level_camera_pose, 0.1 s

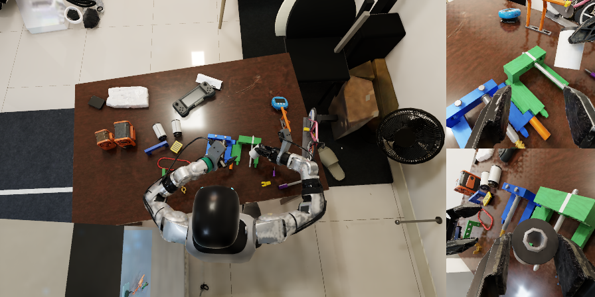R 142 961 311, -76 43 49, 60 74 29, 40. L 17 948 293, 76 39 53, 58 -1 -82, 56. Camera 1078, -1 95 31, 100 1 0
R536740328424543549560574529040 L504737323576539553558499418056

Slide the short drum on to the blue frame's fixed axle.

R531739329417535543548584525000 L507736322577535553557499418056
